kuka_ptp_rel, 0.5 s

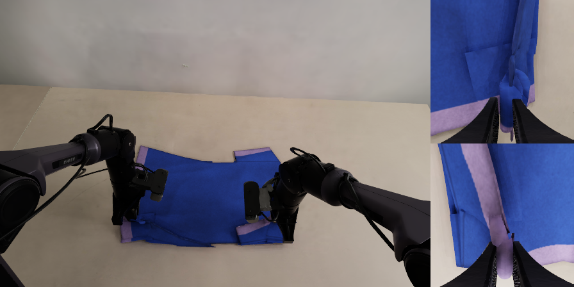R joints 23 102 -56 1 48 -64, 259 -151 58, 0 -1 -100, 100 5 0, 11. L joints -17 109 -62 -6 67 77, 243 212 53, -34 -1 -94, -94 -4 34, 12. Camera 9 -12 708, 58 4 -81, 7 -100 0

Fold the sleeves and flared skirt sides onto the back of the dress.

R: PTP_REL {A1 -0.31, A2 0.23, A3 -1.07, A4 -0.03, A5 0.65, A6 -0.32}
R: GRIP(35.8)
L: PTP_REL {A1 0.03, A2 -0.44, A3 -0.36, A4 0.31, A5 -0.17, A6 -0.23}
L: GRIP(36.1)
